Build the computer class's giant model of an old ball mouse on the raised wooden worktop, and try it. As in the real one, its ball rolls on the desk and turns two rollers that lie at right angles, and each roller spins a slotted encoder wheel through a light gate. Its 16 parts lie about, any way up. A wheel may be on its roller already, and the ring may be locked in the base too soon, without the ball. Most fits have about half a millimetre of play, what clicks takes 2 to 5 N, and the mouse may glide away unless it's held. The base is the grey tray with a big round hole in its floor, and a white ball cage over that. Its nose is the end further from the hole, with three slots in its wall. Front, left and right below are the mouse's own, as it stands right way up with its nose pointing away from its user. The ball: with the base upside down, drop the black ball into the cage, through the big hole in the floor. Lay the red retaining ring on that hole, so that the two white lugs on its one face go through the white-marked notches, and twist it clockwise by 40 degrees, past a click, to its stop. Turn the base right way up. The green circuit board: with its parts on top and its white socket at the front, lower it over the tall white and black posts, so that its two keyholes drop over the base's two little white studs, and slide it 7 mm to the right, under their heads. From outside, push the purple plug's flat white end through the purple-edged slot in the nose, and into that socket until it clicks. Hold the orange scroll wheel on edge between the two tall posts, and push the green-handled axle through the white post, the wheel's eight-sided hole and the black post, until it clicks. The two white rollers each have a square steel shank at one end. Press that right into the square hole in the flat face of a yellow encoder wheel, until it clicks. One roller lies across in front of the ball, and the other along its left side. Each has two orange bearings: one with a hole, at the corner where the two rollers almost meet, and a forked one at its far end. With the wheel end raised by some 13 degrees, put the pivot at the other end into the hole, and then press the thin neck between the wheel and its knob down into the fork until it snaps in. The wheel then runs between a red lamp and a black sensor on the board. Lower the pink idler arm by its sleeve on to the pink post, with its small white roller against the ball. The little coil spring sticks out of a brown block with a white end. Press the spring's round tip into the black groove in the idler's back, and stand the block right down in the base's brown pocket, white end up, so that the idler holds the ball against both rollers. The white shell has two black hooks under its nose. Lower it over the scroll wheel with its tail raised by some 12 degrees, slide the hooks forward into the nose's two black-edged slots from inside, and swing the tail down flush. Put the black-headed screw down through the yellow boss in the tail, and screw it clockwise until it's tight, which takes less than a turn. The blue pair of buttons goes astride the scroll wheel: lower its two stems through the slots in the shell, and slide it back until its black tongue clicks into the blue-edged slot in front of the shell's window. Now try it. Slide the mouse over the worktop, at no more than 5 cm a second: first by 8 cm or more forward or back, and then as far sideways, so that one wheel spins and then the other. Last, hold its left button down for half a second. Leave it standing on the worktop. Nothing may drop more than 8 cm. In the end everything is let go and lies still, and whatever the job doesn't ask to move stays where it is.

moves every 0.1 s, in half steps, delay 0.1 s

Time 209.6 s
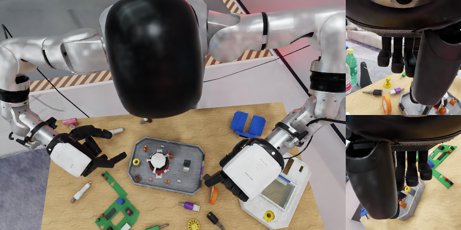C567 R454653293568555549559500419062e409597326 L525641272452580535575517564040e568572321

R473492494495510505500e500492514
R482494496498506502500e501494510
R493494495e499500504
R496494497
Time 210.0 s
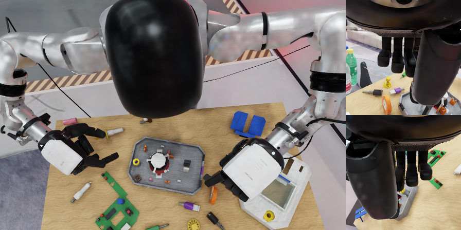C567 R450652292568557546555501417062e409596328 L525641272452580535575517564040e568572321

R500494498
R500496498
R500496498
R500496498
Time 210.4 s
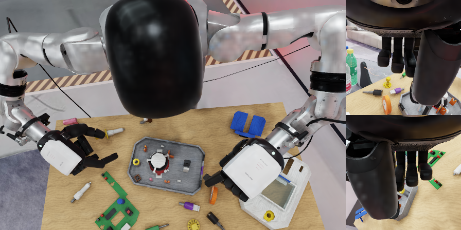C567 R449652292568557546555501416062e409596328 L525641272452580535575517564040e568572321

hold
hold
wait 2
L475516492499512496500
L450530485495524493500
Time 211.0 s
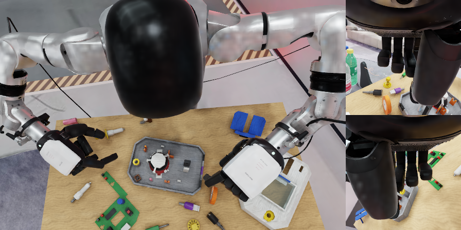C567 R449652292569557545554501416062e409596329 L524641272452580535575517564040e568573321

L446532482493526491500
L451534477491524489500
L449538473492522487500
L440544467490522486500
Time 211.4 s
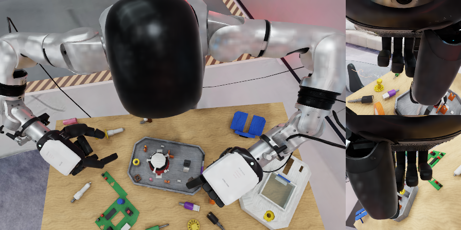C567 R449652292569557545554501416062e409596329 L514647269461583539584516551040e568581316

L463530475491514489500
L464530471491510489500
L458534466491510489500
L441542459490512488500
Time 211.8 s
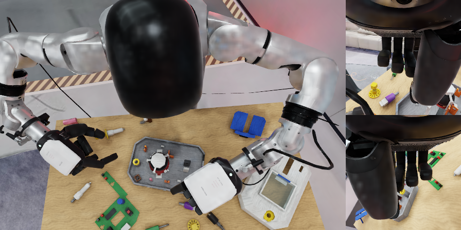C567 R449652292569557545554501416062e409596329 L506653265469587539590513543040e565590310

L464532471493508489500
L462530470493506489500
L455532463491504491500
L439538457489504490500
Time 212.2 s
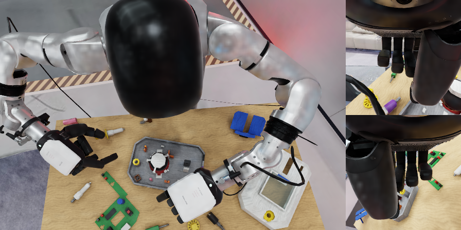C567 R449652292569557545554501416062e409596329 L498660260475589537592509538040e560597303

L464528467491500491500
L458522466493498493500
L446522464492496497500
L429528458492496497500e437542473
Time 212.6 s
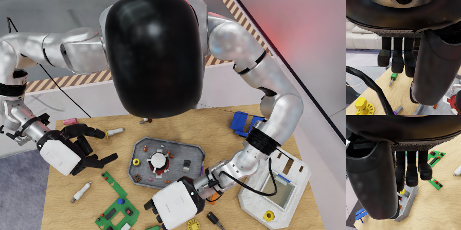C567 R449652292569557545554501416062e409596329 L490666255479591535592507538040e553603299

L454518467492498497500
L450508469494494501500
L439504473495492507500
L423504475495492509500
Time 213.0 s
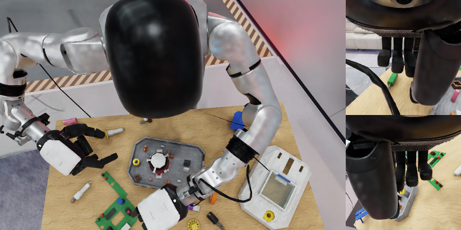C567 R449652292569557545554501416062e409596329 L481671250478592533591507542040e545608296

L436498483495496509500
L452490483495496509500
L450482493496498512500
L450480499498500514500
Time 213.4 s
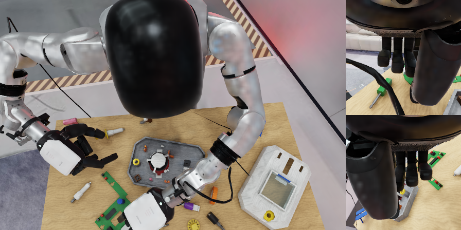C567 R449652292569557545554501416062e409596329 L472673248471591531588511547040e538612295

L451478501498500514500
L457480502498502512500
L463482503499502510500
L465482503499502510500
